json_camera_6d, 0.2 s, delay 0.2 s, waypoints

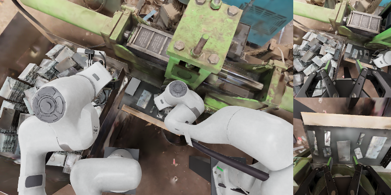R 129 35 960, 3 20 98, -95 -31 9, 73. L -170 -71 646, 5 -26 96, 99 10 -3, 88. Camera 996, 0 -25 -97
{"right": {"position": [0.129, 0.035, 0.960], "rotation": [-0.326, 0.927, -0.184, -0.945, -0.314, 0.091], "gripper": 0.073}, "left": {"position": [-0.170, -0.071, 0.646], "rotation": [0.091, -0.961, -0.263, 0.994, 0.102, -0.029], "gripper": 0.088}}

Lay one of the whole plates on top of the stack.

{"right": {"position": [0.124, 0.032, 0.962], "rotation": [-0.318, 0.929, -0.187, -0.948, -0.307, 0.084], "gripper": 0.074}, "left": {"position": [-0.170, -0.071, 0.646], "rotation": [0.091, -0.961, -0.263, 0.994, 0.102, -0.029], "gripper": 0.088}}
